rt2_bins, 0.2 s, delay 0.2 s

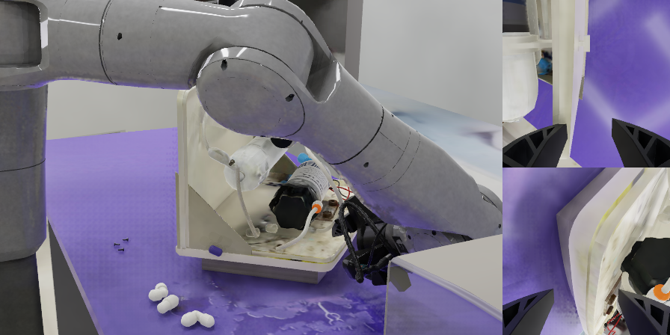R 467 -210 57, -1 88 -48, -38 44 81, 50. L 457 181 298, 10 10 -99, -76 65 -1, 44. Camera -54 -954 468, 41 86 -31, 90 -43 1

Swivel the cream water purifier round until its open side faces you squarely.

0 128 133 126 128 128 128 115 128 128 126 128 128 128 141
